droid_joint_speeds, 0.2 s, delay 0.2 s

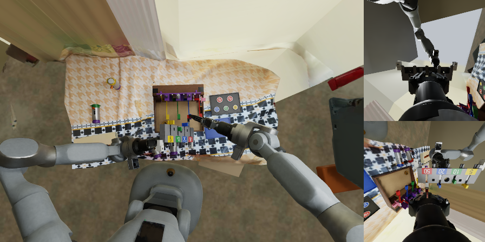R joints 52 41 -120 104 -26 21 26, 476 -59 266, 22 88 -42, -11 46 88, 7. L joints 1 -39 96 -105 29 2 -71, 375 -19 319, 32 -83 46, 9 -46 -88, 13. Camera 364 -40 1082, 10 2 -99, 18 -98 0

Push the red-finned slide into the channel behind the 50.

[-0.02, 0.02, 0.01, -0.02, 0.00, 0.01, 0.01, 1.00, 0.00, -0.01, 0.00, 0.02, -0.01, 0.01, -0.02, 1.00]
